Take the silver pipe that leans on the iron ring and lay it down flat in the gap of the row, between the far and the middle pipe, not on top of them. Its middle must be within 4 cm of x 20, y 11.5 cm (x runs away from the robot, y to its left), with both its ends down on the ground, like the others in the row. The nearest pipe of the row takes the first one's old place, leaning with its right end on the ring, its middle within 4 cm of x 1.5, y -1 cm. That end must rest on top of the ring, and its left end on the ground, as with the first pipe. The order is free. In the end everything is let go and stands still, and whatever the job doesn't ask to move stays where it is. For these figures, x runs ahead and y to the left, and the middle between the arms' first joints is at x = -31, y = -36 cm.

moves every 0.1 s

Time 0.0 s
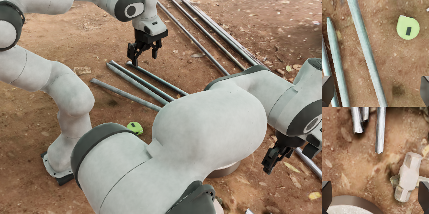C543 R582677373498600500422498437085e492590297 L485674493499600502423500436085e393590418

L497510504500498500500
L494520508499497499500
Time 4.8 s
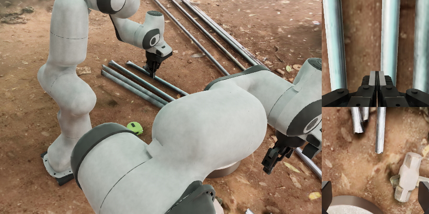C543 R582677373498600500422498437085e492590297 L491732549496600502435499424001e448593473

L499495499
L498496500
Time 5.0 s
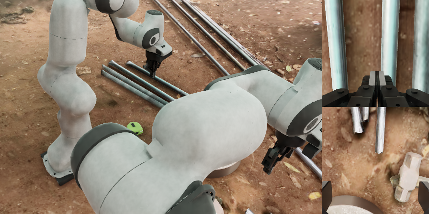C543 R582677373498600500422498437085e492590297 L491731549497600502435500424001e447593472

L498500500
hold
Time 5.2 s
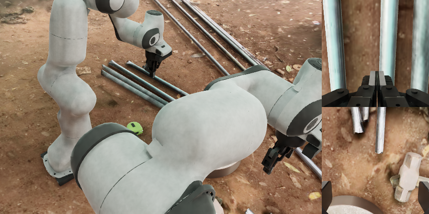C543 R582677373498600500422498437085e492590297 L490732549497600502435499424001e447593472

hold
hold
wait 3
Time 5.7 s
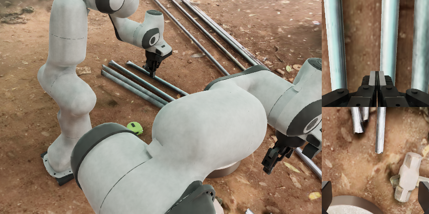C543 R582677373498600500422498437085e492590297 L490731549497600502435499424001e447593472

L495502492500500500514
L490505483500499500506
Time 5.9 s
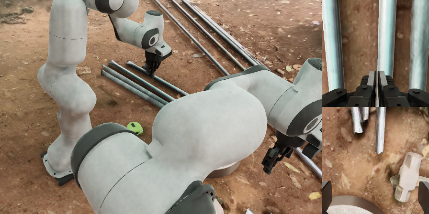C543 R582677373498600500422498437085e492590297 L490732549497600502435499424003e447592472

L484508472501498500515
L481510467501499501506
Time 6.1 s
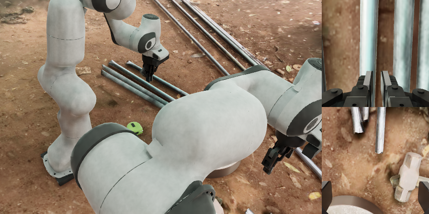C543 R582677373498600500422498437085e492590297 L486734541496600502436499423014e445591469

L480511464501499501521
L481510466501498500512
